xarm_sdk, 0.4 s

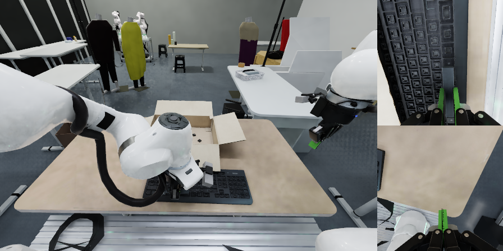R 314 -474 214, 0 0 -100, 34 -94 0, 0. L 233 14 41, 6 0 -100, -100 2 -6, 14. Camera -53 -23 574, 79 -1 -61, 0 -100 2
right.set_servo_cartesian([313.8, -474.1, 213.8, 180.0, -0.2, 20.1])
right.set_gripper_position(0)
left.set_servo_cartesian([233.3, 13.5, 41.5, -176.7, -0.1, -91.4])
left.set_gripper_position(134)

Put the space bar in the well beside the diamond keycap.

right.set_servo_cartesian([313.8, -473.9, 213.7, 180.0, -0.2, 20.2])
right.set_gripper_position(4)
left.set_servo_cartesian([232.2, 11.2, 33.4, -176.6, -0.1, -91.3])
left.set_gripper_position(1)
